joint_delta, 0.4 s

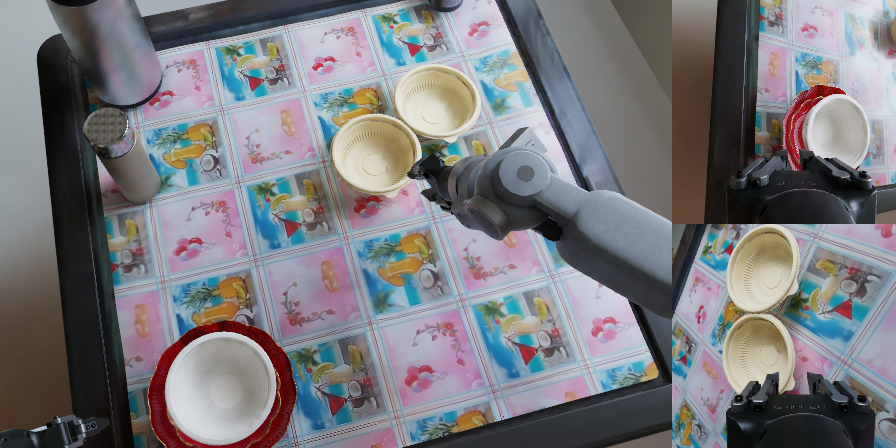R joints -37 38 -20 106 138 12 59, 516 -215 93, 49 15 -86, -73 -47 -49, 33. L joints 58 25 23 -129 -124 24 -1, 261 290 165, 22 -41 -89, 2 -91 42, 15. Camera 98 24 1038, 37 -9 -92, -25 -97 0

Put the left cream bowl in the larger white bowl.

R491507512487491492494501 L500500500500500500500499
